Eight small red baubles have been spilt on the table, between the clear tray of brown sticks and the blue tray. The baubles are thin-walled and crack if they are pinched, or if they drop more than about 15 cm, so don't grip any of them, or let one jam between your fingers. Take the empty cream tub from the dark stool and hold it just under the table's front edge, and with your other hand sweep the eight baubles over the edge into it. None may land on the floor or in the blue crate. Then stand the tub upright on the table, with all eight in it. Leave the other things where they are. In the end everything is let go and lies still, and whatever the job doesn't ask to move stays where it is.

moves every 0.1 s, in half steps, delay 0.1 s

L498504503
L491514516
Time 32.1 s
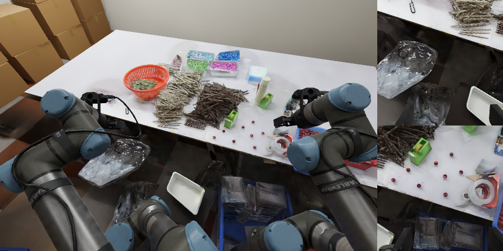C549 R598639372501589546600500497087 L414640372502589546600498500087

L482530534498502499500
L473550552498506496500
L468572569496508495500
L466592580496508495500
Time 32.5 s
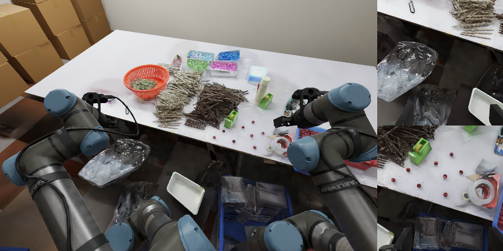C549 R598639372501589546600500497087 L410647380505589545600496497087

L469612590496508495500
L475634592495508494500
L484654593495510494500
L495674589493512492500
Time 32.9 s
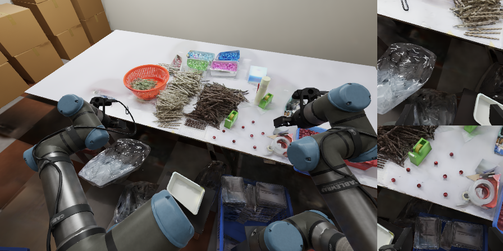C549 R598639372501589546600500497087 L405671396510590542599492492087

L509688580493512492500
L526702568493512492500
L541710552492512494500
L556716532492514494500
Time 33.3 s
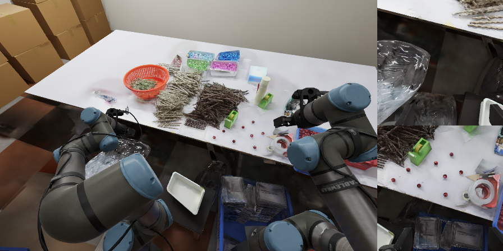C549 R598639372501589546600500497087 L408707410517591537598488485087

L569714512490514493500
L582712492492512491500
L589702472493512492500
L595690454492512494500
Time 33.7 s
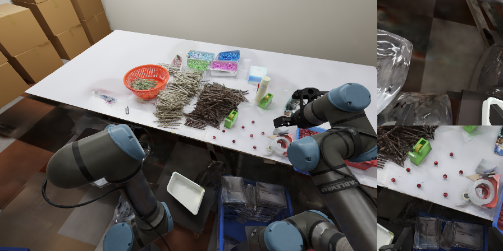C549 R598639372501589546600500497087 L422745409524592531596482478087

L596672440492512494500
L596654427492512494500
L590636418492510494500
L586618414492510497500
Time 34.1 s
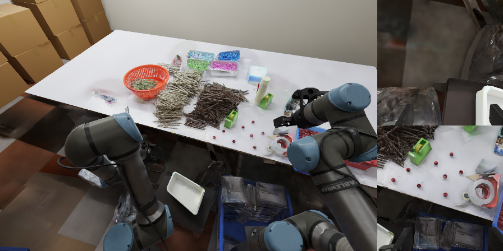C549 R598639372501589546600500497087 L439774397529592524593478472087

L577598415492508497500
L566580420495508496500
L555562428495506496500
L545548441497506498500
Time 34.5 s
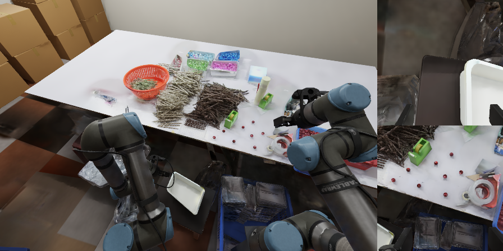C549 R598639372501589546600500497087 L452790382533593519591474468087

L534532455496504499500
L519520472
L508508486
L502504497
